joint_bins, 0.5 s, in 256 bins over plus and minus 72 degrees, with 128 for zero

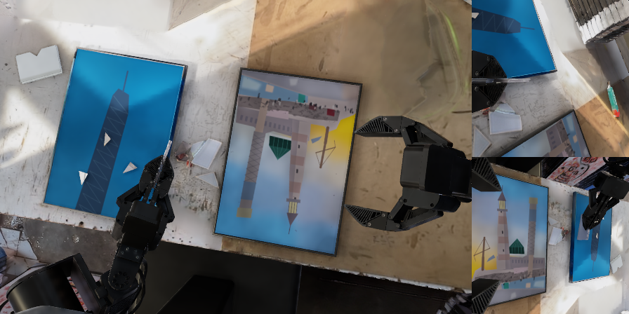R joints 42 -70 -6 -107 -15 -12 53, 226 -275 209, 2 67 -74, 100 -2 0, 103. L joints 35 13 -42 -103 -8 16 42, 194 42 90, 78 2 -62, -20 -93 -29, 5. Camera 188 -178 850, 5 11 -99, 14 -98 -10

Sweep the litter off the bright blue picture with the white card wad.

128 128 128 128 128 128 128 255 141 133 147 123 148 110 142 0
